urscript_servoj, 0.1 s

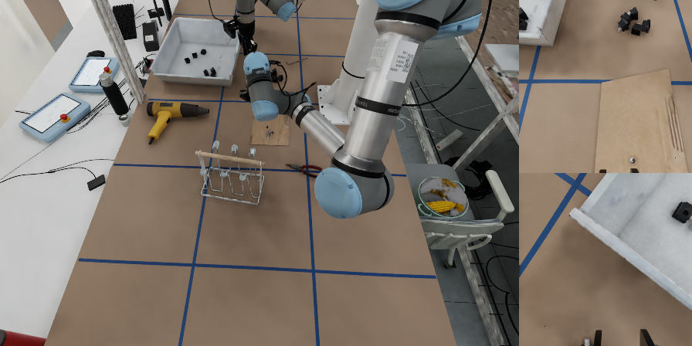R joints 39 -54 101 -102 116 26, 473 -168 148, -1 -2 -100, 56 -83 1, 38. L joints -42 -106 -108 -125 -129 14, 411 198 185, 0 -47 -88, -100 0 0, 24. Camera 377 1111 1000, 2 -57 -82, -100 -3 0
servoj([0.6852, -0.9387, 1.7651, -1.7778, 2.0195, 0.4489]) # right
rq_move(144) # right
servoj([-0.7313, -1.8513, -1.8928, -2.1810, -2.2490, 0.2411]) # left
rq_move(186) # left

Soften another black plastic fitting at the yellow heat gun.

servoj([0.5012, -0.9614, 1.9087, -1.9669, 1.8987, 0.0921]) # right
servoj([-0.8036, -1.8691, -1.7804, -2.5447, -2.3584, 0.0817]) # left
rq_move(187) # left
